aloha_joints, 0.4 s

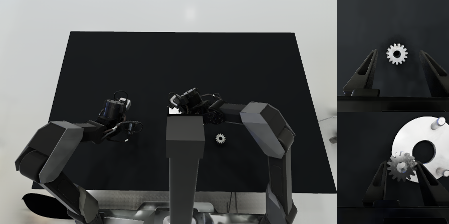R joints 50 110 -86 17 -15 -14, 357 3 63, 31 40 -87, 78 -63 -1, 42. L joints -24 81 -41 -6 9 2, 333 223 62, 48 -17 -86, -32 -95 0, 63. Camera 19 33 923, 39 2 -92, 2 -100 -2
[-0.415, 1.415, -0.713, -0.108, 0.158, 0.039, 0.68, 0.866, 1.923, -1.504, 0.299, -0.255, -0.241, 0.45]

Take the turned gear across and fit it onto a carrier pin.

[-0.411, 1.435, -0.687, -0.150, 0.155, 0.042, 0.67, 0.863, 1.941, -1.507, 0.284, -0.253, -0.243, 0.30]
